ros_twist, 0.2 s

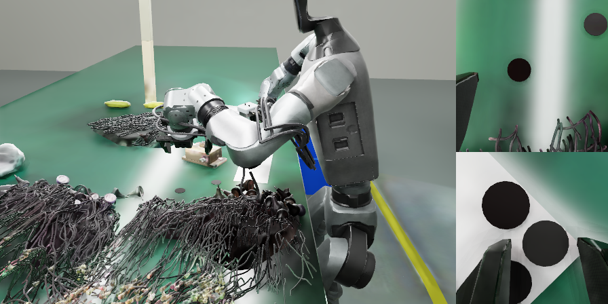R 202 -324 14, 28 29 -91, 72 -70 0, 35. L 295 62 118, 7 -61 -79, -99 -12 0, 82. Camera 32 901 468, 19 -91 -37, -98 -20 0

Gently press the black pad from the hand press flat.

right_twist: {linear: {x: 0.000, y: -0.001, z: 0.027}, angular: {x: 0.00, y: 0.01, z: 0.00}}
right_gripper: {position: 0.036}
left_twist: {linear: {x: 0.000, y: 0.000, z: 0.000}, angular: {x: 0.00, y: 0.00, z: 0.00}}
left_gripper: {position: 0.082}
